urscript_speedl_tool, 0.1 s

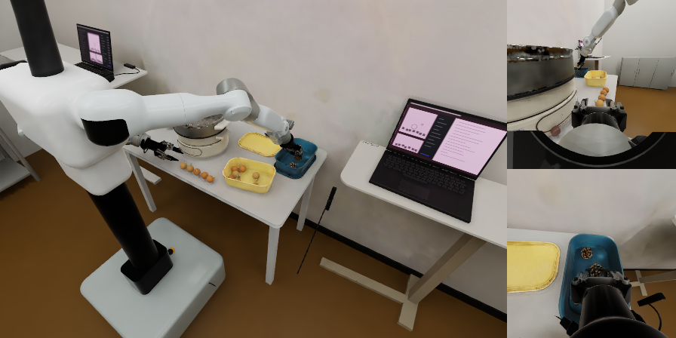R 234 864 1045, 43 83 36, 81 -18 -56, 38. L -375 834 1003, 92 31 -23, -25 0 -97, 57. Camera 913, 0 68 74, 100 0 0

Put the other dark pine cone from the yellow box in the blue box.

speedl(in_tool([-0.017, 0.007, 0.025, 0.00, 0.00, 0.00]), a=5) # right
rq_move(179) # right
speedl(in_tool([0.000, 0.000, 0.000, 0.00, 0.00, 0.00]), a=5) # left
rq_move(91) # left
